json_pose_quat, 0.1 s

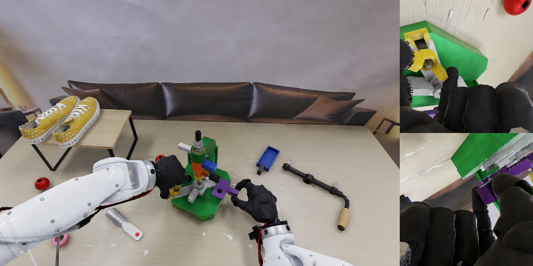R 451 -119 75, 44 86 -25, -89 46 0, 14, tips -37 -137 192, -18 -152 190, -42 -128 96, -29 -131 86, -8 -124 83. L 473 78 78, -1 -2 -100, 76 -65 1, 46, tips -26 120 204, -16 176 190, -28 134 93, -16 135 89, 2 128 78. Camera 83 -17 686, 72 1 -69, 1 -100 -1
{"right": {"position": [0.451, -0.119, 0.075], "rotation": [0.522, -0.413, 0.676, 0.316], "gripper": 0.014, "thumb": [-0.037, -0.137, 0.192], "index": [-0.018, -0.152, 0.190], "middle": [-0.042, -0.128, 0.096], "ring": [-0.029, -0.131, 0.086], "little": [-0.008, -0.124, 0.083]}, "left": {"position": [0.473, 0.078, 0.078], "rotation": [0.008, 0.908, 0.419, -0.007], "gripper": 0.046, "thumb": [-0.026, 0.120, 0.204], "index": [-0.016, 0.176, 0.190], "middle": [-0.028, 0.134, 0.093], "ring": [-0.016, 0.135, 0.089], "little": [0.002, 0.128, 0.078]}}

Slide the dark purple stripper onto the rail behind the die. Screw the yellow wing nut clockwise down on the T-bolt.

{"right": {"rotation": [0.522, -0.413, 0.675, 0.317], "gripper": 0.000}, "left": {"position": [0.475, 0.080, 0.077], "rotation": [0.004, 0.933, 0.359, -0.006], "gripper": 0.000, "thumb": [-0.027, 0.120, 0.204], "index": [-0.017, 0.176, 0.191]}}
